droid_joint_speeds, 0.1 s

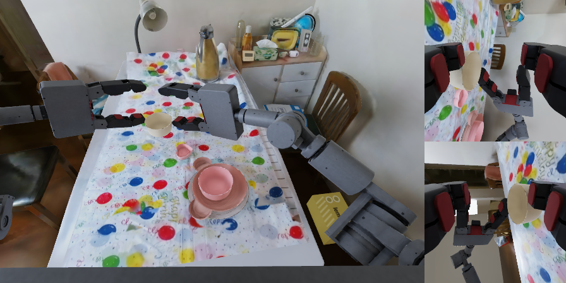R joints 149 -102 43 57 52 -32 -108, 771 155 159, 53 81 -25, -12 -22 -97, 106. L joints -130 -68 89 -70 -84 73 -29, 789 273 161, 55 -80 -25, 12 -22 97, 106. Torso joints 392. Base. Head 0 45. Camera 134 0 604, 70 0 -71, 0 -100 0

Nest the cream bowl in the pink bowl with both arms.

[0.00, 0.00, 0.00, 0.00, 0.00, 0.00, 0.00, 0.00, 0.05, 0.00, 0.00, -0.13, 0.04, -0.03, -0.07, 0.00, 0.000, 0.000, 0.000, 0.00, 0.00, 0.00]
